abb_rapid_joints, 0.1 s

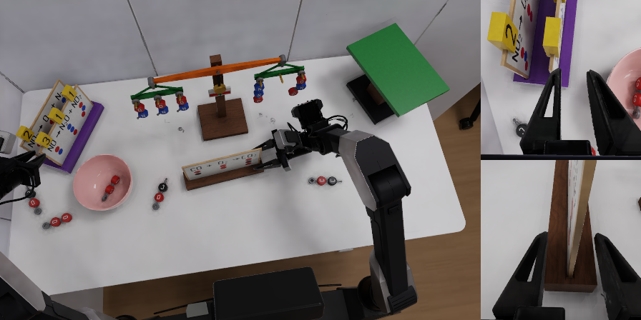R joints 15 134 -78 8 71 -64, 375 -69 55, -11 95 -28, 99 11 1, 39. L joints 28 109 -85 28 -33 37, 421 446 169, 69 -25 -68, -36 -93 -2, 25. Camera 84 16 944, 32 -5 -95, -15 -99 0
T_ROB_R: MoveAbsJ [14.7,133.7,-78.3,7.6,71.4,-64.2], vmax, fine, tool0;
T_ROB_R: g_MoveTo 38.5;
T_ROB_L: MoveAbsJ [27.8,108.9,-85.1,28.0,-33.5,36.7], vmax, fine, tool0;
T_ROB_L: g_MoveTo 25.3;

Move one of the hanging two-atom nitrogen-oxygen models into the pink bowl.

T_ROB_R: MoveAbsJ [11.1,133.7,-82.6,20.5,72.5,-72.8], vmax, fine, tool0;
T_ROB_R: g_MoveTo 39.5;
T_ROB_L: MoveAbsJ [16.0,98.9,-66.8,6.8,-25.4,22.0], vmax, fine, tool0;
T_ROB_L: g_MoveTo 25.7;
